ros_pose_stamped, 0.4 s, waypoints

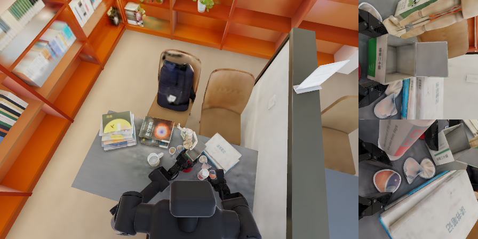R 248 -197 13, 53 18 -83, 30 -95 -1, 60. L 373 -39 27, 66 -56 -50, -65 -76 0, 83. Camera 79 45 1292, 41 3 -91, 9 -100 1
right_pose: {position: {x: 0.2484, y: -0.1969, z: 0.0132}, orientation: {x: -0.946, y: -0.145, z: -0.286, w: 0.049}}
right_gripper: {position: 0.0598}
left_pose: {position: {x: 0.3734, y: -0.0387, z: 0.0273}, orientation: {x: 0.815, y: -0.297, z: 0.467, w: 0.172}}
left_gripper: {position: 0.0834}

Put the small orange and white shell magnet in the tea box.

right_pose: {position: {x: 0.2483, y: -0.1970, z: 0.0132}, orientation: {x: -0.946, y: -0.145, z: -0.286, w: 0.049}}
right_gripper: {position: 0.0471}
left_pose: {position: {x: 0.3228, y: -0.0284, z: 0.0592}, orientation: {x: 0.813, y: -0.296, z: 0.470, w: 0.173}}
left_gripper: {position: 0.0801}
